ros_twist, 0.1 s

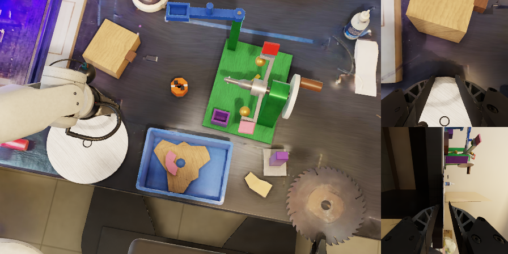R 157 -284 3, 100 -2 -1, 1 0 100, 25. L 369 275 13, 22 -1 -98, -2 -100 0, 48. Camera 107 1 1068, 23 4 -97, 18 -98 0

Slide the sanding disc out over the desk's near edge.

right_twist: {linear: {x: 0.000, y: 0.000, z: 0.000}, angular: {x: 0.00, y: 0.00, z: 0.00}}
right_gripper: {position: 0.026}
left_twist: {linear: {x: -0.054, y: 0.002, z: 0.000}, angular: {x: 0.00, y: 0.00, z: 0.00}}
left_gripper: {position: 0.050}
